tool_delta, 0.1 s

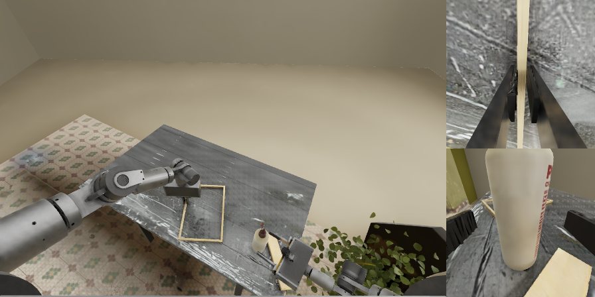R 182 910 322, -79 11 60, 60 0 80, 96. L -186 976 555, 0 100 0, 100 0 -5, 9. Base. Camera 990, 0 72 69, 100 0 0

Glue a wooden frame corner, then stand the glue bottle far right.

R500500511500500500499 L500500500500500500494
